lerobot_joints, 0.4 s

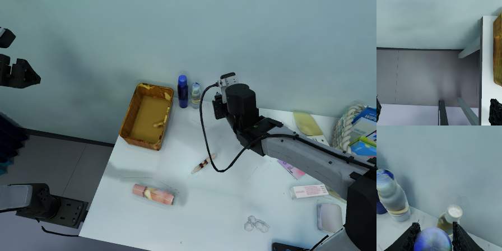R joints 42 105 69 9 19 1, 434 -88 177, 85 30 -44, 40 -91 14, 30. L joints 13 76 99 -84 6 9, 275 446 322, 49 1 -87, 2 -100 1, 94. Camera -5 -52 710, 49 9 -87, 18 -98 0
{"right_j1.pos": 41.9, "right_j2.pos": 105.5, "right_j3.pos": 69.3, "right_j4.pos": 8.8, "right_j5.pos": 19.1, "right_j6.pos": 0.9, "right_grip.pos": 32, "left_j1.pos": 12.8, "left_j2.pos": 76.4, "left_j3.pos": 99.3, "left_j4.pos": -83.6, "left_j5.pos": 6.1, "left_j6.pos": 9.3, "left_grip.pos": 100}

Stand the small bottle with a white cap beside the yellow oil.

{"right_j1.pos": 35.1, "right_j2.pos": 103.3, "right_j3.pos": 67.8, "right_j4.pos": 8.3, "right_j5.pos": 17.1, "right_j6.pos": 5.3, "right_grip.pos": 0, "left_j1.pos": 12.8, "left_j2.pos": 76.4, "left_j3.pos": 99.3, "left_j4.pos": -83.6, "left_j5.pos": 6.1, "left_j6.pos": 9.3, "left_grip.pos": 100}
